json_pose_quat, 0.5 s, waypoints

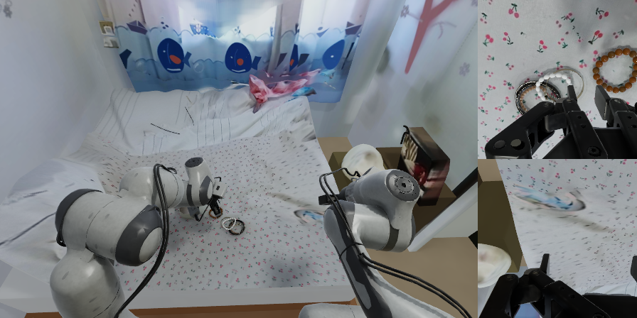R 354 -356 383, 47 1 -88, 1 100 2, 87. L 487 76 104, -1 -19 -98, 91 41 -9, 27. Camera -115 -17 1072, 70 -1 -71, 0 -100 1
{"right": {"position": [0.354, -0.356, 0.383], "rotation": [0.243, 0.007, 0.970, 0.008], "gripper": 0.087}, "left": {"position": [0.487, 0.076, 0.104], "rotation": [0.046, 0.537, 0.838, -0.085], "gripper": 0.027}}

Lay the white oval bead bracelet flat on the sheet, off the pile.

{"left": {"position": [0.488, 0.042, 0.089], "rotation": [-0.010, 0.444, 0.896, -0.017], "gripper": 0.026}}
